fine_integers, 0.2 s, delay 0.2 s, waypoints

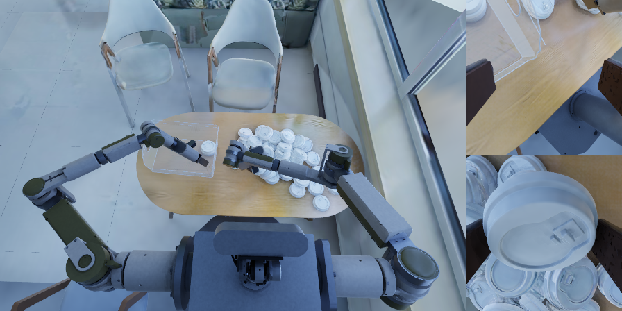R 486 -62 92, 9 -36 -93, -22 90 -38, 80. L 457 211 223, 0 -48 -88, -54 -74 40, 84. Camera -18 35 1268, 43 2 -90, 3 -100 -1
48606,-6183,9248,-3676,30173,-5874,7965,45702,21119,22272,25495,-7479,1964,8400

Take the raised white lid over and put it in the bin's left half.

48454,-5916,11365,-4797,31576,-1790,3877,45682,18988,21952,24046,-8943,2861,8400
